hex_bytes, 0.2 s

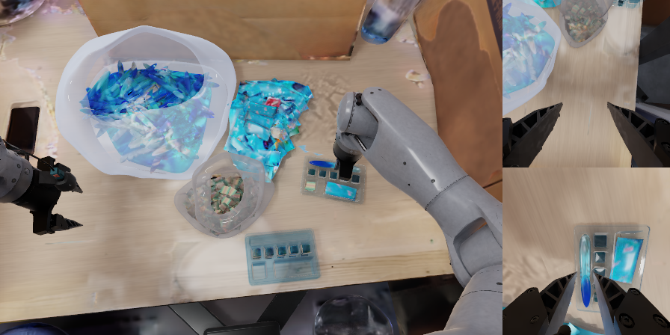R 219 811 378, 1 100 6, -20 6 -98, 24. L -348 685 221, 23 97 4, 19 -1 -98, 70. Camera 848, 0 91 41, 100 0 0

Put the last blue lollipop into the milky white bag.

80280681A800800800B8E80080080080080080025D
